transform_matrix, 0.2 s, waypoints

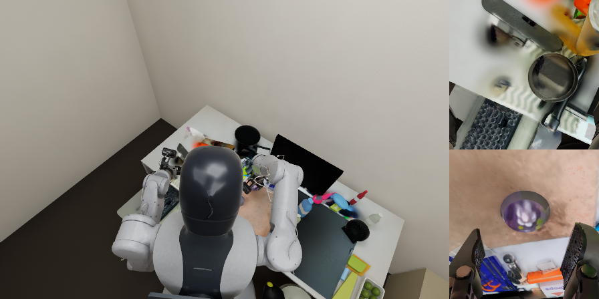R 477 -218 41, 0 1 -100, 77 64 0, 74. L 459 241 231, 80 -12 -58, -16 -99 -2, 121. Camera -171 -49 1332, 57 3 -82, 9 -100 3
right matrix: -0.642 0.767 -0.005 0.477 0.767 0.642 0.005 -0.218 0.007 0.000 -1.000 0.041; gripper: 0.074
left matrix: 0.575 -0.160 0.802 0.459 -0.108 -0.987 -0.120 0.241 0.811 -0.017 -0.585 0.231; gripper: 0.121

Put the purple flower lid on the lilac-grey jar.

right matrix: -0.643 0.766 -0.002 0.477 0.766 0.643 0.002 -0.219 0.003 0.000 -1.000 0.031; gripper: 0.075
